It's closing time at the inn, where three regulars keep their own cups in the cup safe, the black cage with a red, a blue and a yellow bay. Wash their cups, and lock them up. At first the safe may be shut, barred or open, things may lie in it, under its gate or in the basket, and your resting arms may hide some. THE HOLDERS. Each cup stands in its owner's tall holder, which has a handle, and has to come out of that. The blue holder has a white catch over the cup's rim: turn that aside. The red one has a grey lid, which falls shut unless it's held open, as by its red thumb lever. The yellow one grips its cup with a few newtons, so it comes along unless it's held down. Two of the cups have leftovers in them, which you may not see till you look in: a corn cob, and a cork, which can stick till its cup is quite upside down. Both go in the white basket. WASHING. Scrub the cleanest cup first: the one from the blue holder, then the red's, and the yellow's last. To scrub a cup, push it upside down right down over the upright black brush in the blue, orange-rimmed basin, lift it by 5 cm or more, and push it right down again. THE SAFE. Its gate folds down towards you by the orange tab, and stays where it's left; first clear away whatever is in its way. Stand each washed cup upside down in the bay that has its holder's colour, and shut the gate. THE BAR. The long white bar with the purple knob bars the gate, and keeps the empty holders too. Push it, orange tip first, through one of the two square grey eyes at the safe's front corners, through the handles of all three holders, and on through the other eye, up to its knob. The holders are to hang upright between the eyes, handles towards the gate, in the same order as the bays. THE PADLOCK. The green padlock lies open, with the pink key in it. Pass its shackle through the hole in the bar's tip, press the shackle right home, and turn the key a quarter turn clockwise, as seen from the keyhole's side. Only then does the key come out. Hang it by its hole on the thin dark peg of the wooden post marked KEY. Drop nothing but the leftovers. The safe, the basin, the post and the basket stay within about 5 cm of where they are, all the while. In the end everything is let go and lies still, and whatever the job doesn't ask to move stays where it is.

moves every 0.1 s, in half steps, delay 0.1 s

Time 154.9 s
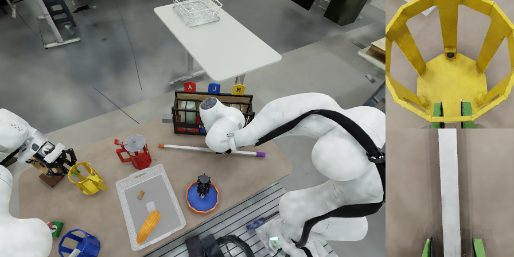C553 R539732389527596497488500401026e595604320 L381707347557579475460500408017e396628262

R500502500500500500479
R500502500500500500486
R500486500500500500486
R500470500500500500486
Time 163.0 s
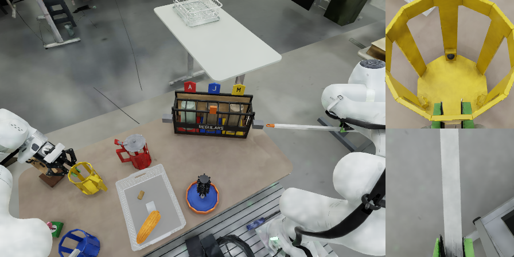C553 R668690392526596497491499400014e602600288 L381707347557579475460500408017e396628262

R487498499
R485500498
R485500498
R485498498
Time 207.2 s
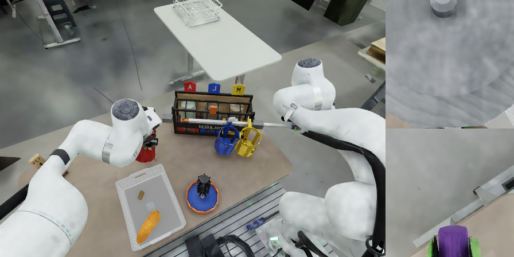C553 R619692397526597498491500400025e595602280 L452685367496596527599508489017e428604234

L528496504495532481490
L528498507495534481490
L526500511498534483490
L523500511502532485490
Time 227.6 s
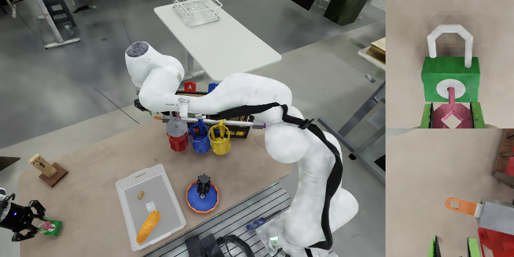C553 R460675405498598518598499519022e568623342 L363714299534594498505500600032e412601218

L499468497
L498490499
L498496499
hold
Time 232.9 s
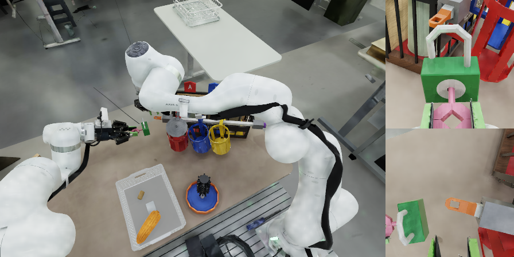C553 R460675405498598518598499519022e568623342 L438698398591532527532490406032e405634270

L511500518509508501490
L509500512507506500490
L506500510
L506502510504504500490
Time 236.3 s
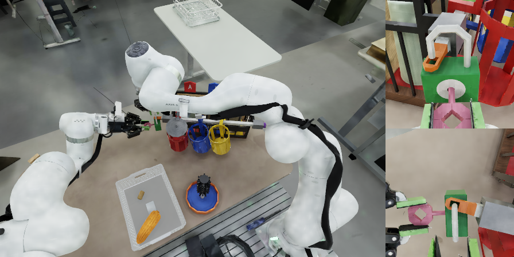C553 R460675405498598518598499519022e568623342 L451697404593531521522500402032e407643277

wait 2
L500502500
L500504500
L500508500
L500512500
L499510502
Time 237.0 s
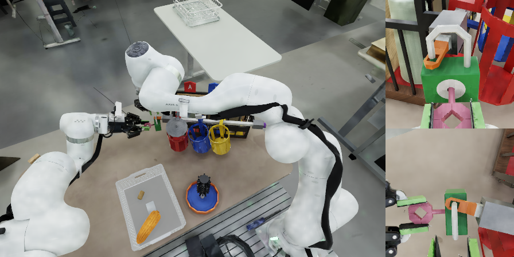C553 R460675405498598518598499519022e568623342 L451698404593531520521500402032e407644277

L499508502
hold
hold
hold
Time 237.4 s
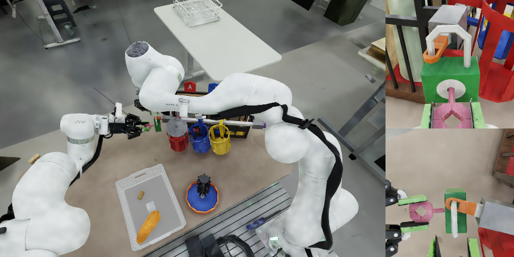C553 R460675405498598518598499519022e568623342 L450699404593531520521500402032e407644277

hold
R500508500
R500514500
R500530500
R500538500
R500542500
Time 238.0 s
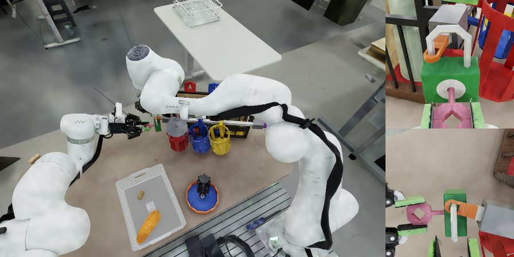C553 R460680405498598517598499519022e569623342 L450699404593531520521500402032e407644277

R500536500
R500518500
R500512500499500502500
R501514503
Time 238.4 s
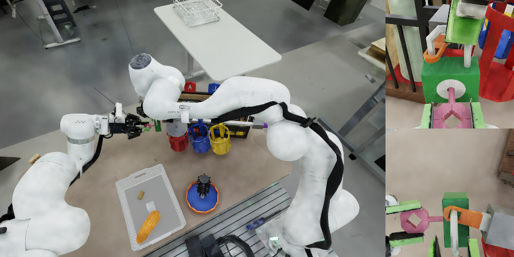C553 R460685405497598517598499519022e570623343 L450699404593531520521500402032e407644277

R502514501
R498510499
R497504498
R498504499500500500478
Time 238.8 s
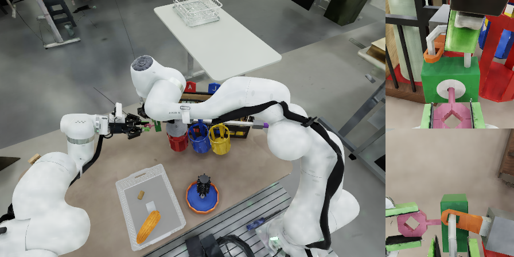C553 R460688405497599517598500519022e571623343 L450699404593531520521500402032e407644277

R499504502500500500478
R499502502500502500480
R497500501500500500490
R497500501501500498493
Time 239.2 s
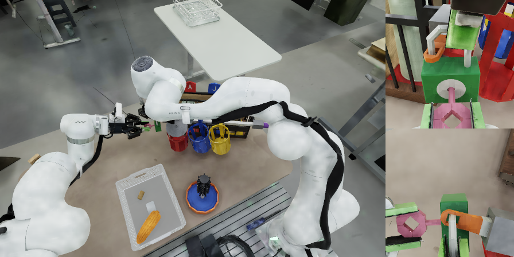C553 R460688405497599516598500518007e571623343 L450699404593531520521500402032e407644277

R497500501501500498494
R498502499500500500494 L500498500
R500504500
R500510500 L501496498
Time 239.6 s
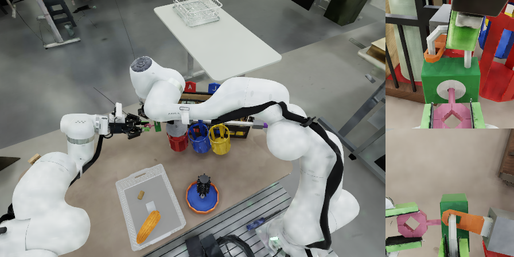C553 R460688405497599517598500519007e571623343 L450699404593531521522500402032e407644277

R500514500 L501494498
R500516500 L501494498
R500514500 L501492498
R500512500 L501494498
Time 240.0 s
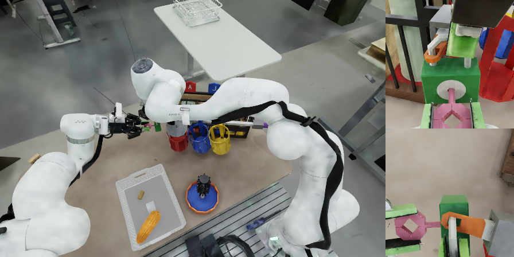C553 R460690405497599516598500519007e571623344 L450699404593531521522500402032e407644277

R500510500 L501494498
R500508500 L501496498
R500504500 L501496498
L501496498
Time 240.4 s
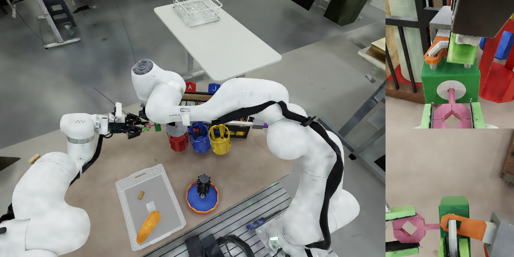C553 R460691405497599516598500519007e571623344 L450699404593531521522500402032e407644277

hold
hold
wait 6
L498500499500500500522
L498500499500500500522
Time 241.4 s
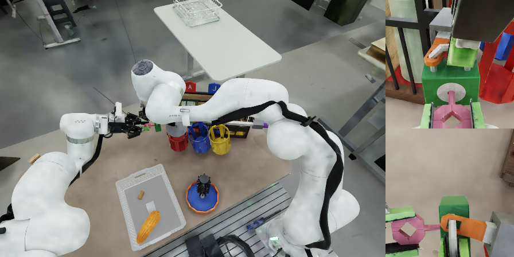C553 R460692405497599517598500519007e571623344 L450698404593531521522500402032e407644277

R500498500 L498500499500500500522
L496504502500498500516
L498510503458484492508
L500506504418472482500
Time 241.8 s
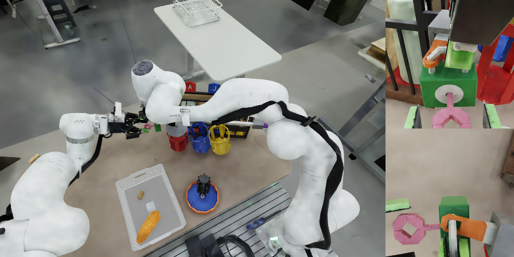C553 R460692405497599517598500519007e571623344 L450698404593530521526486404054e407644277

L500502504405470480500
L498502503405470480500
L498502503405470480500
L500500504407470481500
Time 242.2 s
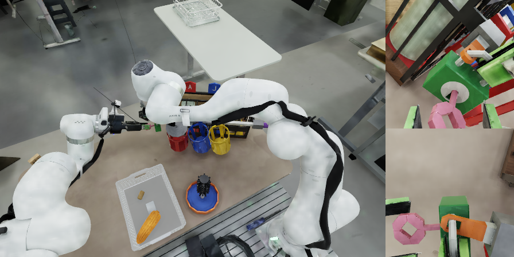C553 R460692405497599517598500519007e571623344 L450698404593530521536429439054e408644277

L501502503405470480500
L499504502405470480500
L499502502407470481500
L499500502407470481500
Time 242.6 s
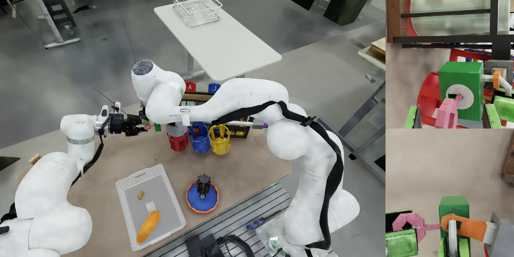C553 R460691405497599517598500519007e571623344 L450699404593530520526406520054e408645278

L501500503405470480500
L499502502404468481500
L497500501404470481500
L500500500405468480500
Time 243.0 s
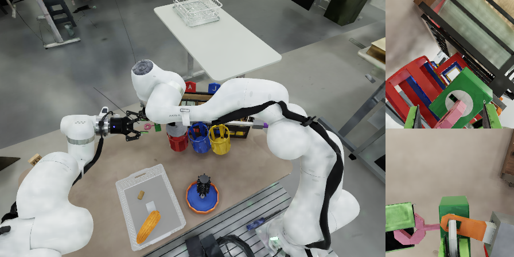C553 R460691405497599517598500519007e571623344 L450699404593530520501443582054e409644278

L500500500405468480500
L500502500405470480500
L499498502448484490500e494500499
L499500502489496498500e491502499
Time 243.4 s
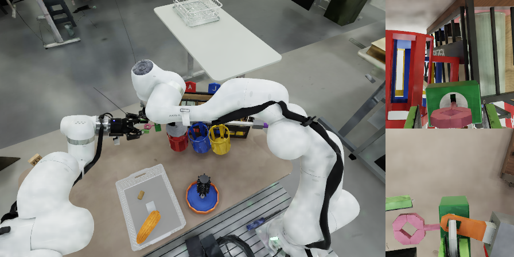C553 R460691405497599517598500519007e571623344 L451698404593530520479500598054e409643277

L496502502500500500460
L500504500499500502460
L502502501501500503460
L499502502499500502460
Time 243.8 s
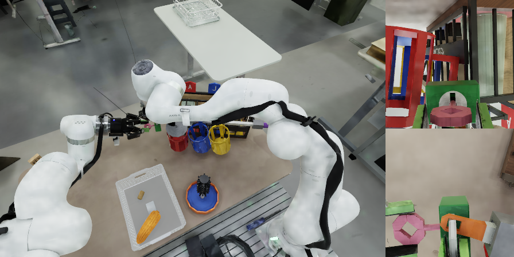C553 R460691405497599517598500519007e571623344 L451698404593530521479500598038e409643277

L498502499500500500466
L498502499500500500468
L497502501500500500468
L500502500500500500468
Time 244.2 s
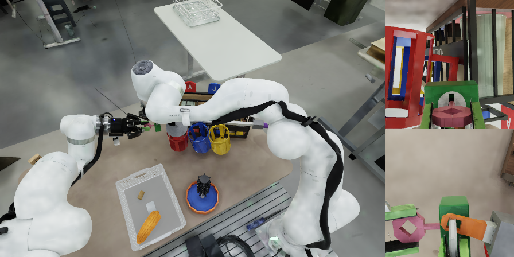C553 R460691405497599516598500519007e571623344 L451699404593530521479500598032e409643277

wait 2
L500502500506500501490
L499502502512500503490
L499500502520498505490
L499498502528498507490
L500498500534498508490
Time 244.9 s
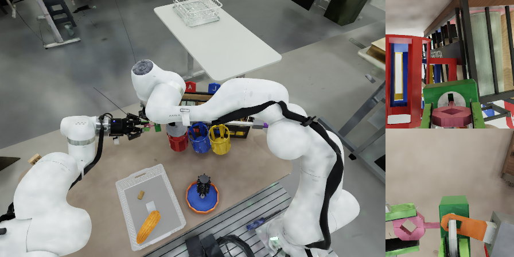C553 R460691405497599517598500519007e571623344 L450699405592531524480484597032e409641276

L500498500535498507490
L500498500535498507490
L499498502535498507490
L499496502535498507490
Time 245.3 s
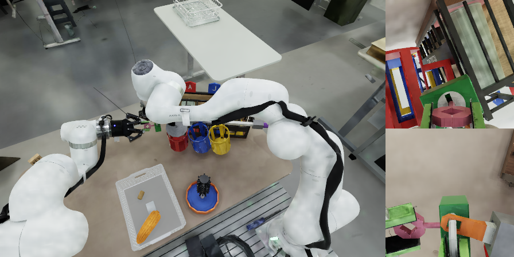C553 R460691405497599517598500519007e571623344 L451699405590528532482458589032e410636273

L499496502538498506490
L499496502537498508490
L499496502535498507490
L499496502535498507490
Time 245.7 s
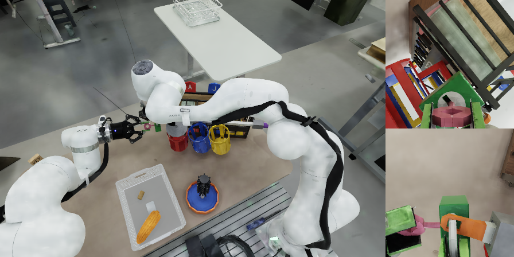C553 R460691405497599517598500519007e571623344 L451699405589524538485437576032e410634272

L499496502536498505490
L499496502535498507490
L498494503535498507490
L498494503537498508490
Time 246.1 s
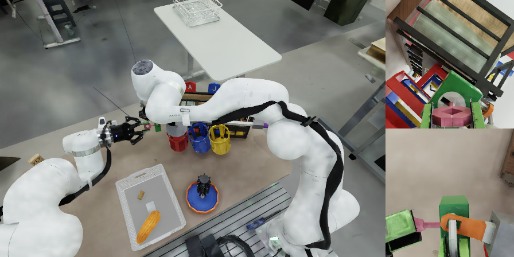C553 R460691405497599517598500519007e571623344 L451699405588518544490416554032e409633271

L498494503538498506490
L498494503536498505490
L498494503536498505490
L498494503536498505490
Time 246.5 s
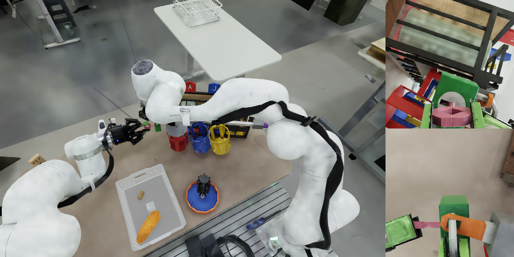C553 R460691405497599517598500519007e571623344 L451699405587511548494405532032e408633271

L498494503535498507490
L498492503534498506490
L498492503534498506490
L498492503526498503490
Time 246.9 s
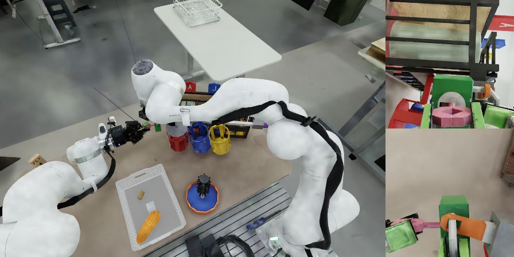C553 R460691405497599517598500519007e571623344 L451699405587502550501400503032e407634271

L498492503516498500490
L498492503507498500490
L498492503
L500492504
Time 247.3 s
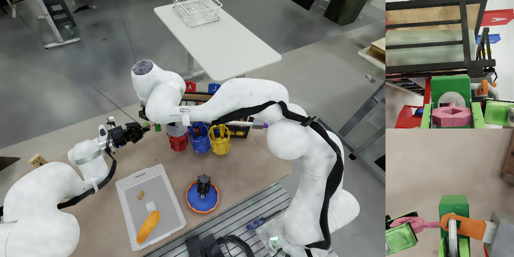C553 R460691405497599517598500519007e571623344 L450699405587500550502400497032e406635272

L500492504
L500492504
L498492503
L499494502
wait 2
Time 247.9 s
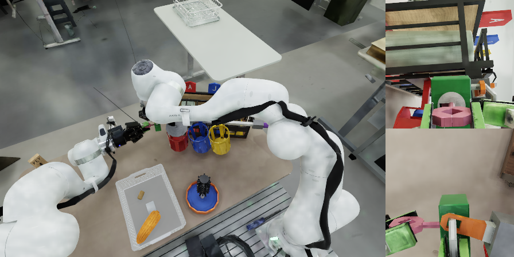C553 R460691405497599517598500519007e571623344 L450698405586499550501400497032e406635272

hold
L494498499
L488498497
L489498498
L489500496
L490500494
L490500494
